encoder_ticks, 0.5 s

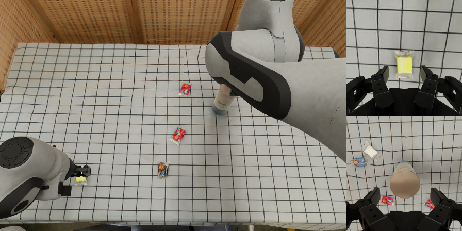R joints 4 6 6 -124 -1 129 54, 540 -158 212, -1 0 -100, -100 -3 1, 85. L joints -38 -39 84 -175 77 141 99, 241 328 53, 0 -1 -100, -11 99 -1, 56. Camera 157 -1 863, 36 3 -93, 7 -100 0
2095,2114,2112,642,2039,3513,2660,85,1612,1607,3003,60,2924,3647,3174,56

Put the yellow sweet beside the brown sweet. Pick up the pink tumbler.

2096,2167,2111,614,2030,3594,2666,85,1446,1675,3173,96,3017,3725,3083,56
